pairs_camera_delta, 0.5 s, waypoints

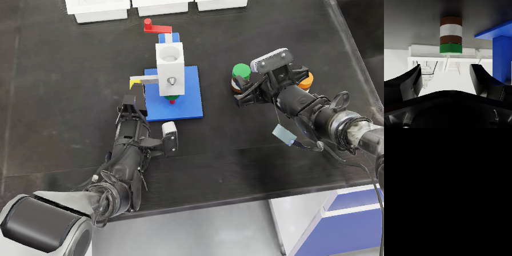R 138 -117 928, -39 -46 80, -90 37 -22, 65. L -108 -72 859, 8 -85 52, 2 -52 -85, 20. Camera 819, 0 -53 -85

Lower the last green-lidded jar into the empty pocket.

R: position x=-6 y=+3 z=+5 rotation rx=-1.0 ry=-0.2 rz=-0.7 grip=+1 | L: position x=-3 y=-1 z=+1 rotation rx=+0.0 ry=-0.4 rz=-0.9 grip=-2
